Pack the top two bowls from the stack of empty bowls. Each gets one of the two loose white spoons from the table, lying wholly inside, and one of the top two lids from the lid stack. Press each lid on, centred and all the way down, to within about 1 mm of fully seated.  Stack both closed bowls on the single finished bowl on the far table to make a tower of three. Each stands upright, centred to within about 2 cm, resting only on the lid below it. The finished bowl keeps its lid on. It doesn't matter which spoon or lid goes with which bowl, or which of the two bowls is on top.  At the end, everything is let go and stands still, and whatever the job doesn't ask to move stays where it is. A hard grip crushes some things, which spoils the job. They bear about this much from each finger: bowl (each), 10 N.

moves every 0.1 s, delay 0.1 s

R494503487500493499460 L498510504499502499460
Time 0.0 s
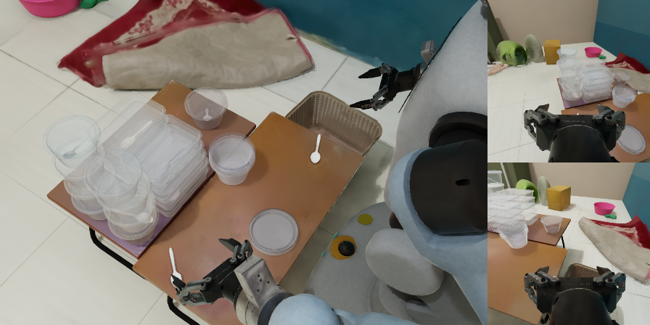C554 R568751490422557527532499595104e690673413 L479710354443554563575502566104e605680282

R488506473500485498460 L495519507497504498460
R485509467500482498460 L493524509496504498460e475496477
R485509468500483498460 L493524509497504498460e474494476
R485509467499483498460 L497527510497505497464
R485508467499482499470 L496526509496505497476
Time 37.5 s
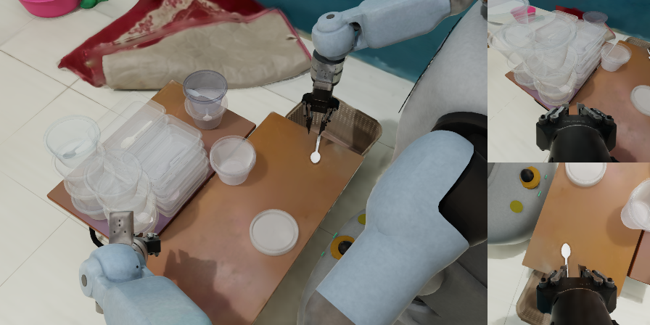C554 R546772469496599488403499525025e635670494 L450752385498576565600500502019e503657275

R509504496502498498500
R509504497502498499500
R505503497
R503502498e498496503
R501502498e497497503
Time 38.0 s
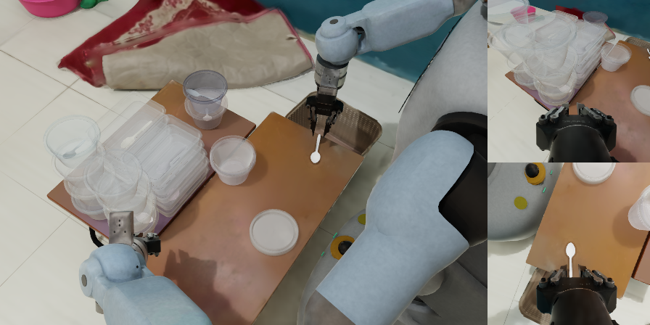C554 R549773468498599490403500523025e636669494 L450752385498576565600500502019e503657275

hold
hold
hold
R501512499
R501523499
R504530498
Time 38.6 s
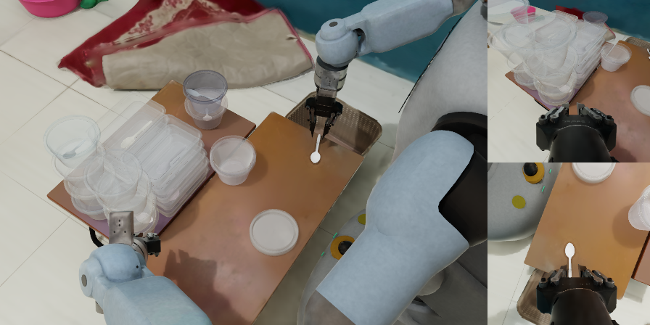C554 R548775468497600491403499523025e635669494 L450752385498576565600500502019e503657275

R504528499
R503518500
R503512500
R500510500
R502508499500499499495
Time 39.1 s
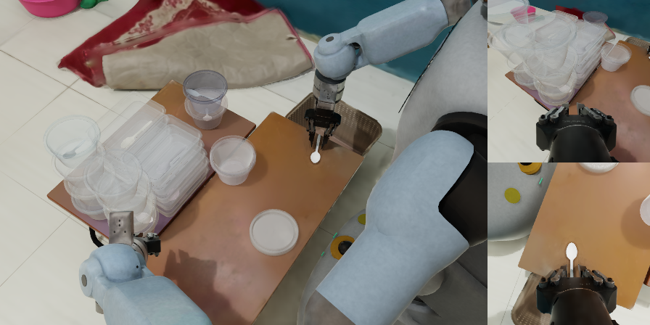C554 R549785468497600491403499523025e634673492 L450752385498576565600500502019e503657275

R502504499500499499495
R501501499499500499492
R500501499499500500492
R499501500500500500492
R500500500500500500493
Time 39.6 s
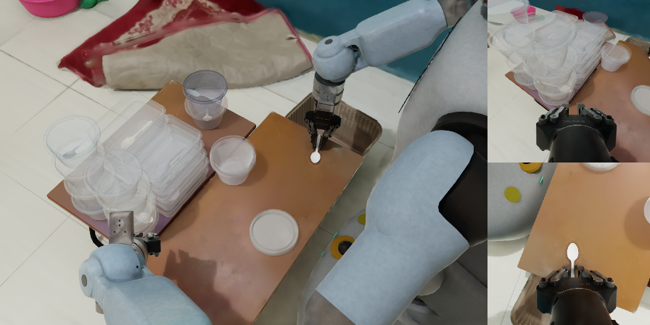C554 R549786468498600490402500522015e633673492 L450752385498576565600500502019e503657275

R501500500500500500494
R501500500500500500495
R501500500500500500495
R501500500500500500495
R501500500500500500495
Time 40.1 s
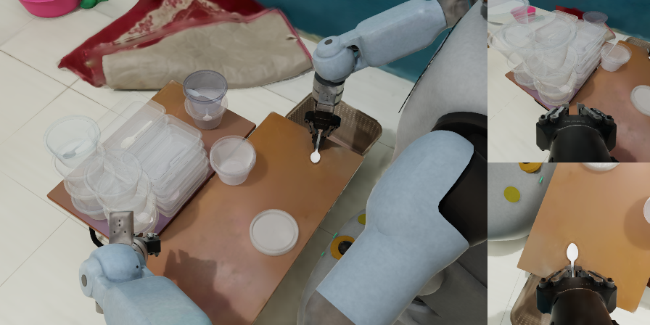C554 R549786468498600490402500522008e633673492 L450752385498576565600500502019e503657275

R500500499500500500495
R500496499500500500506
R500491500
R500482501
R497475502
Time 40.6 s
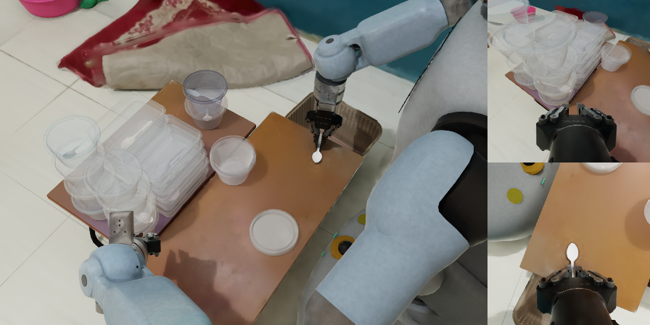C554 R550784468499600490402501522008e634673492 L450752385498576565600500502019e503657275

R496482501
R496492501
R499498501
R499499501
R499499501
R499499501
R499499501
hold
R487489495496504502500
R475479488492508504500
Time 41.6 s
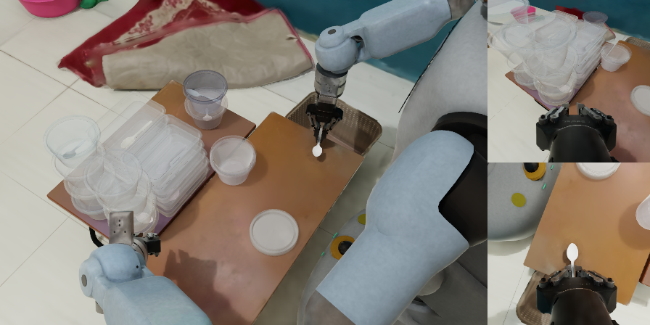C554 R549778467498599489403500523008e634671493 L450752385498576565600500502019e503657275

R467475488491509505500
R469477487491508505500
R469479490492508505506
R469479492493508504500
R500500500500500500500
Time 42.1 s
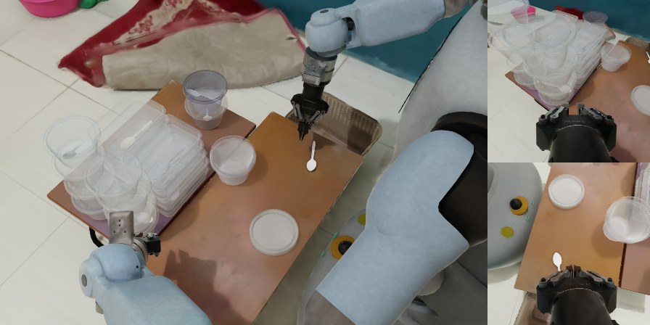C554 R535767461488596475407498538002e632672493 L450752385498576565600500502019e503657275

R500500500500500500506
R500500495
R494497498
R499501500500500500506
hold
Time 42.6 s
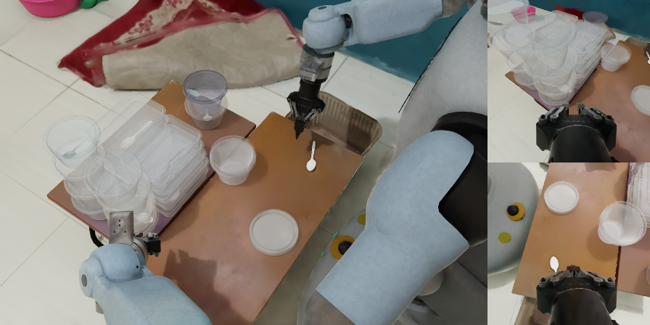C554 R533765460487596474408498539000e632672493 L450752385498576565600500502019e503657275

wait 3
R510506501504495498526
R518511502507492497526
R520511499507491496520
R512506500504495498506
R509504499503496499500
R510505500504495498500
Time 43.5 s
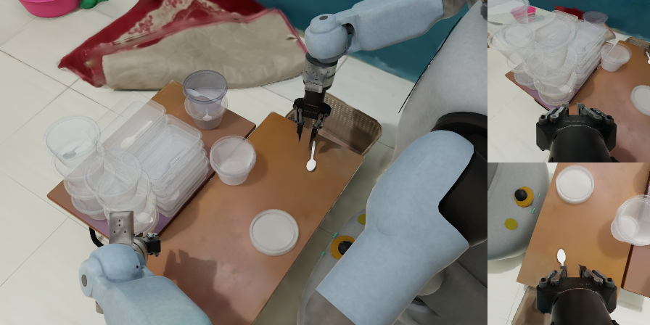C554 R539769461493598481405499530025e631672493 L450752385498576565600500502019e503657275

R511506498504495498500
R507504499503496499500
R507504499502497499500
R507504500502497498500
R507504499503496498500
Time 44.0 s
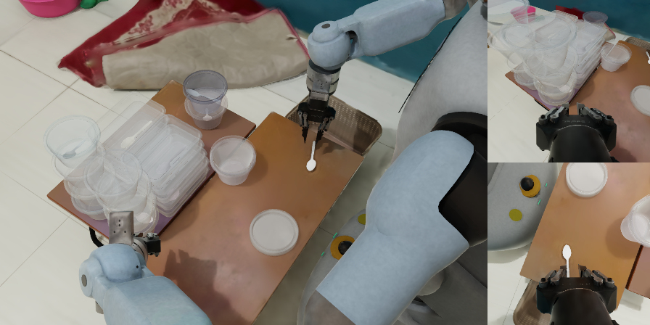C554 R543772462497599488403500523025e631671494 L450752385498576565600500502019e503657275

R506504498502496499500
R504502497
R502500499
hold
hold
